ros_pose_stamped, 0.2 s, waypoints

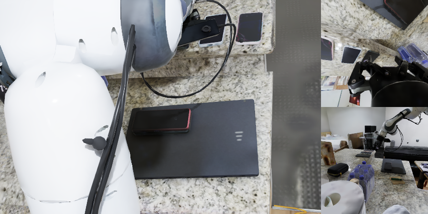R 706 -14 193, 41 28 -87, -38 92 12, 88. Camera -144 -184 789, 69 21 -69, 6 -97 -24
pose: {position: {x: 0.7058, y: -0.0135, z: 0.1928}, orientation: {x: -0.173, y: 0.950, z: 0.104, w: 0.237}}
gripper: {position: 0.0875}

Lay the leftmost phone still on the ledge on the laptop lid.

pose: {position: {x: 0.7515, y: -0.0159, z: 0.1902}, orientation: {x: -0.081, y: 0.970, z: 0.053, w: 0.224}}
gripper: {position: 0.0878}
